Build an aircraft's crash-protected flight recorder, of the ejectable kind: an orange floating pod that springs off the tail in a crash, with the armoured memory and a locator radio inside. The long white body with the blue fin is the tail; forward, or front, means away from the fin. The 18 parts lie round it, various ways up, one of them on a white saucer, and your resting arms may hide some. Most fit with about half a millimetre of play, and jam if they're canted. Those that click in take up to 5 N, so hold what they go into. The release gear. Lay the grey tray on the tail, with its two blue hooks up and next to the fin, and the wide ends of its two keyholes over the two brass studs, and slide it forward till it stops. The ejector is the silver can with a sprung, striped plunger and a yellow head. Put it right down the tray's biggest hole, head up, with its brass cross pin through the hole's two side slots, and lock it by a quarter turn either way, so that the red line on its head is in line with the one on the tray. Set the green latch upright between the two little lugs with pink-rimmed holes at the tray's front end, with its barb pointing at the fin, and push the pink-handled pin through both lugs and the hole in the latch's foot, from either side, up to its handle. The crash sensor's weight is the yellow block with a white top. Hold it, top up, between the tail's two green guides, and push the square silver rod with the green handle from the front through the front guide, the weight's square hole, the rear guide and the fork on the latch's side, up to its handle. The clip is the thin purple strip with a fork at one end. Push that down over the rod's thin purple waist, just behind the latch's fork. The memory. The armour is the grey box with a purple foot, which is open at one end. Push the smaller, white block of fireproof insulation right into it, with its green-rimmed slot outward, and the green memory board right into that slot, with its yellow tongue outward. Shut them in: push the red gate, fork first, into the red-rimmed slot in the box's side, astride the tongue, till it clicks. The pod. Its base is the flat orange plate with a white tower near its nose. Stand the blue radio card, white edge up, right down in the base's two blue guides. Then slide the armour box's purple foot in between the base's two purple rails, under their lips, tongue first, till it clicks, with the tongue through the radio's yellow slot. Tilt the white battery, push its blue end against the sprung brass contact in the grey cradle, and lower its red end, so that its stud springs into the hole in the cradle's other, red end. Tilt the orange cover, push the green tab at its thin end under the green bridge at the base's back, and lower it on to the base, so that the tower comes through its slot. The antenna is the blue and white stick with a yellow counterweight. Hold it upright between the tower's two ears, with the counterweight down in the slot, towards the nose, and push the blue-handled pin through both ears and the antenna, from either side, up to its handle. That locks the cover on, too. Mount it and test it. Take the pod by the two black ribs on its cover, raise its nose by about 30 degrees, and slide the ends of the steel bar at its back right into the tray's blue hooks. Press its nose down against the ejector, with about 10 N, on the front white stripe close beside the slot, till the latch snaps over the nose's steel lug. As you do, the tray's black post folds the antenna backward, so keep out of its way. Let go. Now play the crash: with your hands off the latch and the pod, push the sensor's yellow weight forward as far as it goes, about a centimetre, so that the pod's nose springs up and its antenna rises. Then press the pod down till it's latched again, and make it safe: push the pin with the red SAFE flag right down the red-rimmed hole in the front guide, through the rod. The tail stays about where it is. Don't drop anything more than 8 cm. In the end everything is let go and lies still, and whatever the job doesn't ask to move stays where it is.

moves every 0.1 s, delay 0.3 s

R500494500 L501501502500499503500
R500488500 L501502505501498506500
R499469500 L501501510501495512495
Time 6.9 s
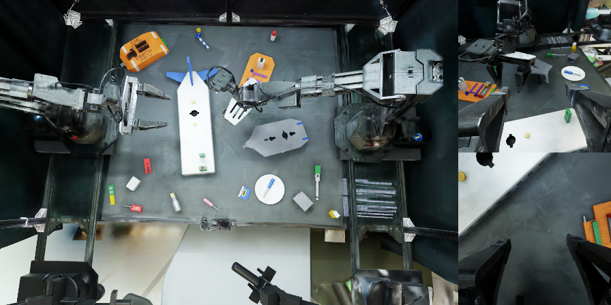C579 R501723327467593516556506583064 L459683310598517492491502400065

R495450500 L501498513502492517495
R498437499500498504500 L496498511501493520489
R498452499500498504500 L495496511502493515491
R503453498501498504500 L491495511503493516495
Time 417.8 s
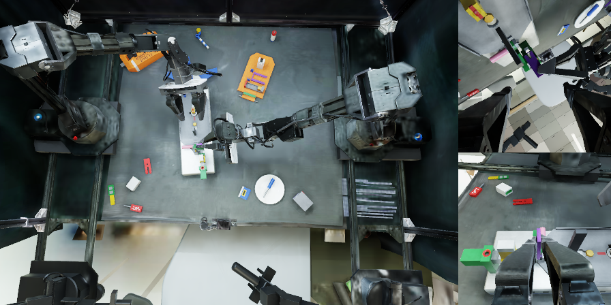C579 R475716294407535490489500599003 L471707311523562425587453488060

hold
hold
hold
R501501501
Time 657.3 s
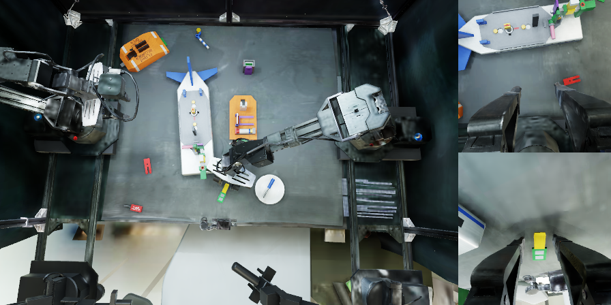C579 R496742264487595473591501458032 L431681311547588499496501400038

R503510501
R505510501
R504508501501499498468
R505509501501499497468
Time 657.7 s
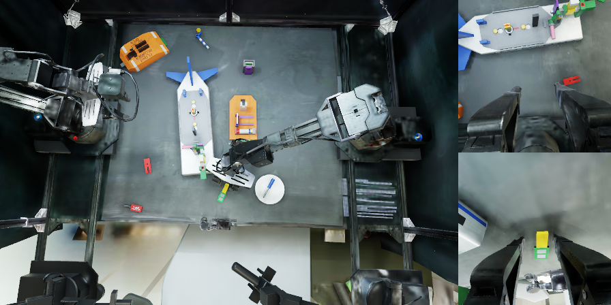C579 R495742264485595473591502458032 L431681311547588499496501400038

R504508502501499498482
R504508502501500498488
R503508502501500498488
R503508502501500498488
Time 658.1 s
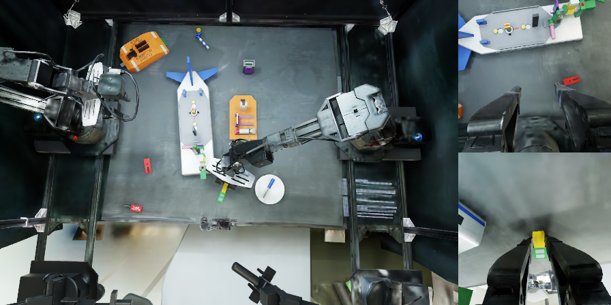C579 R495742263486595472591501458013 L431681311547588499496501400038

R503508502
R503508502
R503508502
R503508502
R500500500500500500490
R500500500
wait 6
R500497500 L502501504499497500500
R500493500 L504502508497493500500
R501480502501500500490 L512504521493482501500
R500466505502499500490 L517508531490474502500
R502459523509497500490 L524509538487469502500
R505459540515495499490 L528508539485467500500
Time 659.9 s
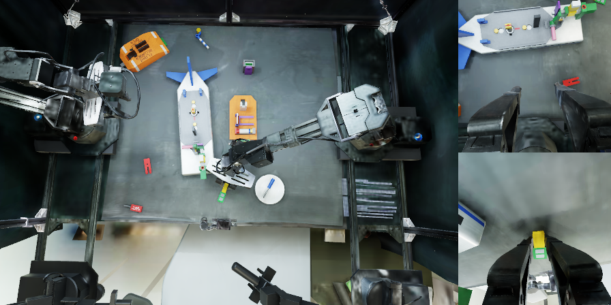C579 R495742263487595473591501459013 L432681312547588499499499400038

R508466561523495497490 L533509539483467499500
R509471573528496497490 L536509539482468498500
R509474579531497497490 L539510540481469497508
R507474580532498498490 L541510541480470496508
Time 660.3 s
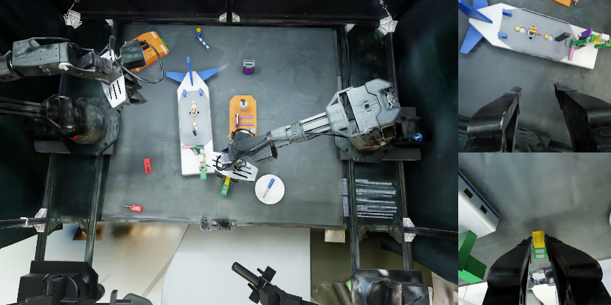C579 R498732272492599485593502464013 L441686325543590501537483409038

R507473581533499498490 L542511542479471496510
R507473582533499499490 L543510542478471495506
R508473581533499499490 L543511542478471495508
R510473582534499499490 L544511541478472494506
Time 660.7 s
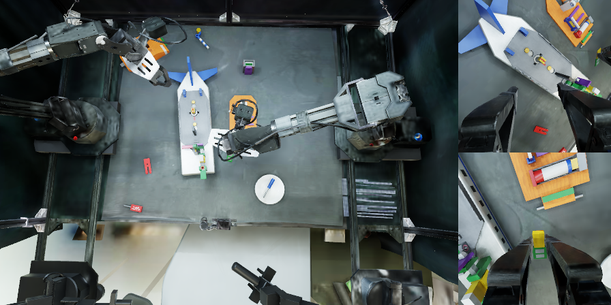C579 R502725299498598522595509471013 L455692338543590495568464436047

R512474582534498498490 L543511541477473494506
R514475582534497497490 L544510540476473493500
R518475581533496495490 L543510538476474493500
R521476580533496493490 L543509537476474493500
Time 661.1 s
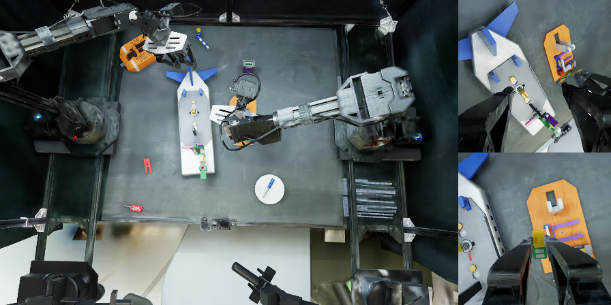C579 R503718323499584554596516478013 L468699350547587487582451470056

R524480574531496491490 L544507535475475492500
R526483568528497490500 L544506534475475491500
R521495548520498492500 L542502531476477491500
R515507530513499494500 L540499527478479491500
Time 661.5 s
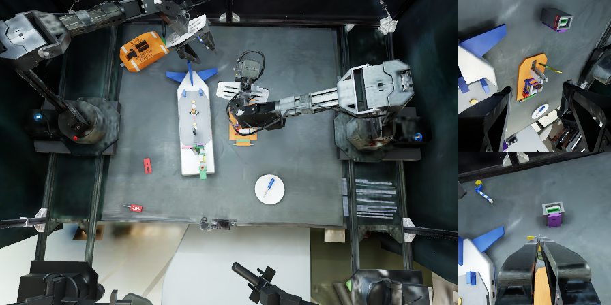C579 R509710354500553585598515491000 L486708364558578476582446520059

R500500500500500500500 L500500500500500500500
R500500500500500500500 L500500500500500500500
R499497500 L502493500
R500497502 L506488502498498497500
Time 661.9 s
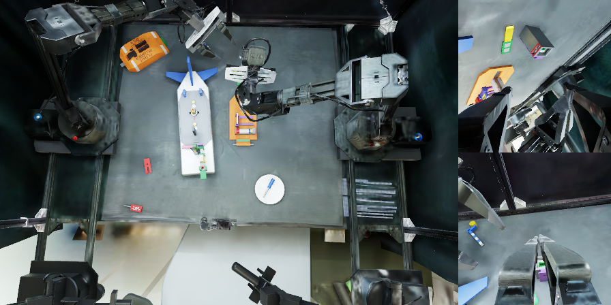C579 R515708369502535594599509494000 L498715372567568472570453553059

R500498501 L504485502501499497500
R501498501 L503484501501499497500
R501498501 L503483501501500497500
R501498501 L503483500501500497500
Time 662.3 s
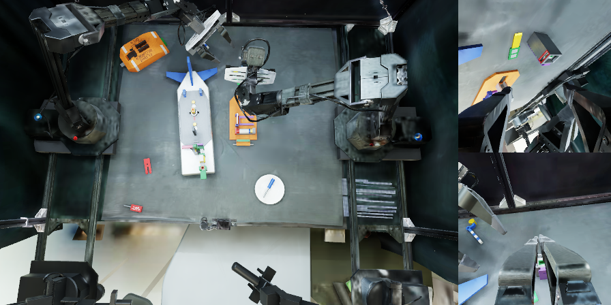C579 R515708369502535593599509495000 L498718372566570471572455553059

R501498501 L503484500501500497500
R501498501 L503484501501500497500
L502484501501500497500
L502484500501500497500
L502484501502500497500
L502484501502500497500
